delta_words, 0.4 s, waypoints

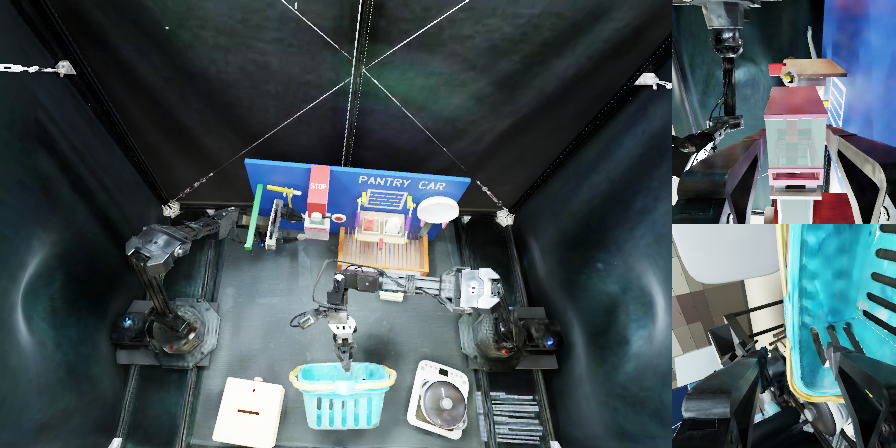R 71 1040 125, 4 47 -88, 2 88 47, 44. L -38 1047 505, 99 11 -10, 10 2 99, 44. Camera 1244, 4 89 45, 100 -5 0

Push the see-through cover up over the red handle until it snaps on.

R right 0 tipaway 0 open 1 L left 1 up 14 tipaway 0 close 44
